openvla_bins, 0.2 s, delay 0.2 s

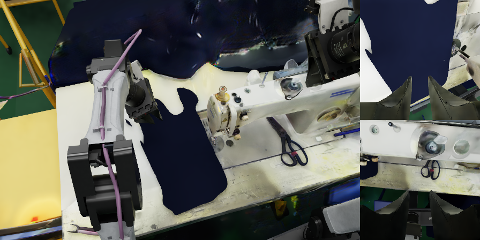R 286 -88 593, -18 7 98, 93 -31 19, 28. L -70 -7 784, 36 23 90, 88 -42 -24, 23. Camera 783, 0 -53 -85

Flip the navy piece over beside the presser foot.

128 128 128 128 128 128 81 117 132 118 130 122 130 68
